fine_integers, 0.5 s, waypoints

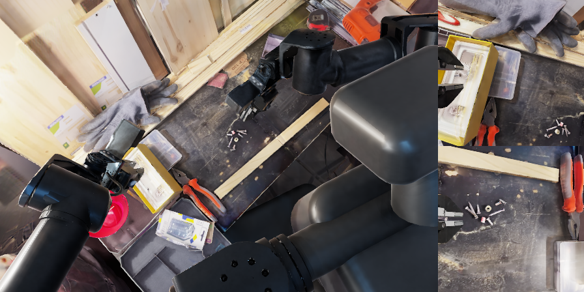R 336 14 68, -12 34 -93, 95 32 0, 6. L 309 347 127, 17 -29 -94, -87 -49 0, 18. Camera 63 232 956, 24 -12 -96, -44 -90 0
33615,1352,6795,-16524,-22891,-3062,559,30923,34682,12730,25362,-14803,4469,1842

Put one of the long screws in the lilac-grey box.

36949,-5812,8356,-20328,-20573,-3239,0,31520,27681,12986,23130,-18558,2964,2530
